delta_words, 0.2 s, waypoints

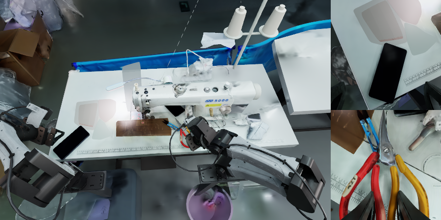R 116 798 323, -29 84 45, 84 0 54, 29. L -467 689 310, 20 84 50, 93 -1 -36, 98. Camera 851, 0 86 50, 100 0 0

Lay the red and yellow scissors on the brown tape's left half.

R left 1 up 19 away 5 tipaway 2 cw 2 tipleft 1 close 14 L right 0 tipaway 0 open 1
